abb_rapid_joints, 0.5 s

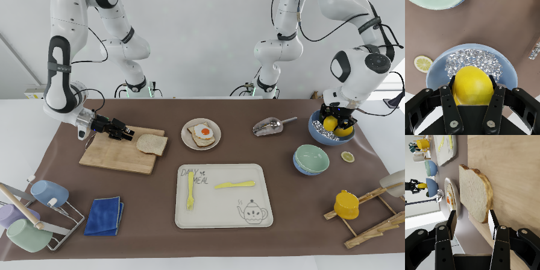R joints 2 7 -23 -141 69 105 -57, 452 -344 69, 16 88 -44, -7 -44 -90, 50. L joints -6 -9 14 -132 15 119 60, 448 561 133, -11 17 -98, -82 -57 -1, 56. Camera 981 -35 795, -59 3 -81, 3 100 1
T_ROB_R: MoveAbsJ [2.0,7.3,-23.1,-140.9,69.2,104.7,-57.3], vmax, fine, tool0;
T_ROB_R: g_MoveTo 49.5;
T_ROB_L: MoveAbsJ [-5.8,-9.1,14.5,-131.9,14.6,118.8,59.9], vmax, fine, tool0;
T_ROB_L: g_MoveTo 56.0;

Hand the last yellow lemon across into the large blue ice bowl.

T_ROB_R: MoveAbsJ [1.7,7.9,-23.2,-140.6,69.4,104.5,-57.7], vmax, fine, tool0;
T_ROB_R: g_MoveTo 50.0;
T_ROB_L: MoveAbsJ [-4.9,-5.4,15.4,-134.7,16.0,124.3,59.5], vmax, fine, tool0;
T_ROB_L: g_MoveTo 16.0;
